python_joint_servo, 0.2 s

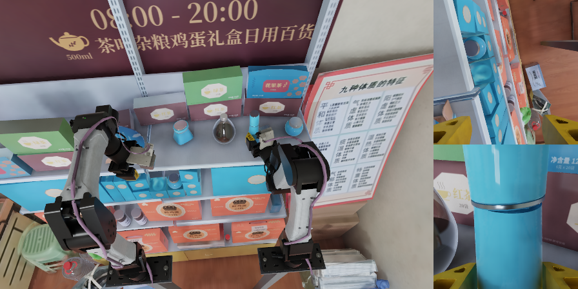R joints 2 116 30 85 -16 -4, 443 -189 66, 95 31 -1, 31 -95 7, 41. L joints 4 90 88 -87 14 105, 273 229 155, 4 -24 -97, -98 19 -9, 47. Camera -153 -19 867, 57 -2 -82, -7 -100 -3
right.servo_j([0.033, 2.018, 0.520, 1.491, -0.283, -0.068])
right.gripper.move(0.041)
left.servo_j([0.076, 1.567, 1.543, -1.522, 0.249, 1.840])
left.gripper.move(0.047)

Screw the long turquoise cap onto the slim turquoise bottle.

right.servo_j([0.031, 2.006, 0.510, 1.493, -0.286, -0.068])
right.gripper.move(0.068)
